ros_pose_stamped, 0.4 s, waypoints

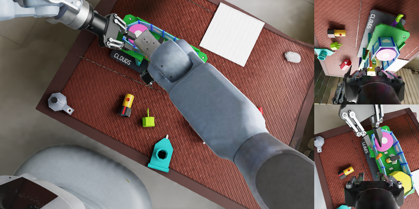R 474 -45 164, 10 23 -97, 94 -35 1, 40. L 515 22 189, 16 -68 -71, 97 24 -1, 24. Camera 266 -169 1118, 13 7 -99, 45 -89 0
right_pose: {position: {x: 0.4745, y: -0.0454, z: 0.1642}, orientation: {x: -0.814, y: -0.568, z: -0.107, w: 0.066}}
right_gripper: {position: 0.0398}
left_pose: {position: {x: 0.5151, y: 0.0222, z: 0.1889}, orientation: {x: 0.570, y: 0.729, z: -0.238, w: 0.294}}
left_gripper: {position: 0.0237}

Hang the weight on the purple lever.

right_pose: {position: {x: 0.3742, y: -0.0873, z: 0.1070}, orientation: {x: -0.934, y: -0.335, z: -0.119, w: 0.036}}
right_gripper: {position: 0.0586}
left_pose: {position: {x: 0.5153, y: 0.0223, z: 0.1908}, orientation: {x: 0.570, y: 0.728, z: -0.239, w: 0.295}}
left_gripper: {position: 0.0242}
